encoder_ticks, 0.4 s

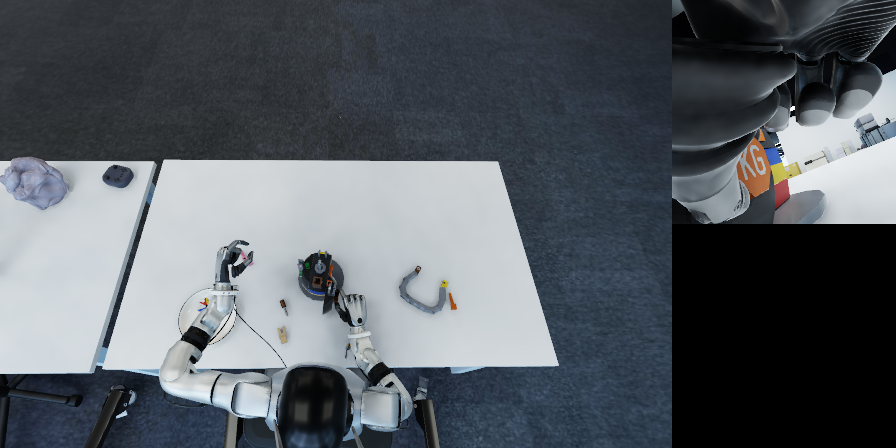R joints 1 -22 45 8 -44 10 -43, 305 -29 54, 43 84 -34, 70 -6 71, 35, tips -39 70 131, -38 118 130, -32 75 77, -47 78 73, -57 81 60. L joints -11 80 -33 -7 -39 -19 36, 352 222 278, 59 -81 2, 68 51 53, 18, tips 14 80 130, 12 112 129, 14 81 76, 29 84 75, 42 84 66. Camera -6 -28 1121, 48 2 -88, 8 -100 2
2060,1795,2558,2141,1545,2166,1564,35,-39,70,131,-38,118,130,-32,75,77,-47,78,73,-57,81,60,1927,2955,1667,1970,1606,1835,2463,18,14,80,130,12,112,129,14,81,76,29,84,75,42,84,66

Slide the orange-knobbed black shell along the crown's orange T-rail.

1985,1817,2540,2241,1577,2122,1565,0,-39,70,131,-38,118,130,-32,75,77,-47,78,73,-57,81,60,1927,2955,1667,1970,1606,1835,2463,22,14,81,130,12,111,129,14,81,76,29,84,75,42,84,66
